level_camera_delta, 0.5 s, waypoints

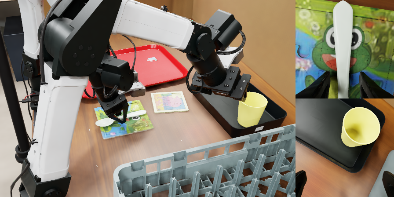R 202 434 633, 49 81 33, 75 -20 -63, 93. L -82 548 687, 28 95 15, 45 1 -89, 36. Camera 570, 0 58 82, 100 0 0

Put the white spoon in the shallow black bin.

R436479481494472477501 L500500500500500500490
